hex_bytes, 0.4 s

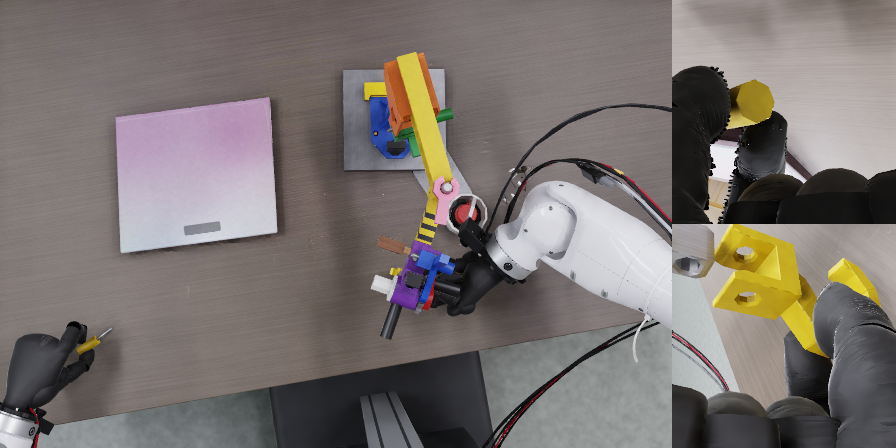R 119 1119 1, -67 70 25, 31 -4 95, 7, tips 18 -133 189, 17 -155 186, -2 -123 118, 10 -123 107, 23 -120 99. L -398 1118 -100, 67 70 22, -32 1 95, 13, tips -18 126 195, -14 144 187, -27 122 117, -12 121 111, 6 120 104. Camera 1167, 0 100 8, 100 0 0

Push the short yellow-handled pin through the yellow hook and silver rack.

800800800800800800FFF80080080080080080080080080080080080080080080079A7E985582F803842FFF800800800800800800800800800800800800800800800
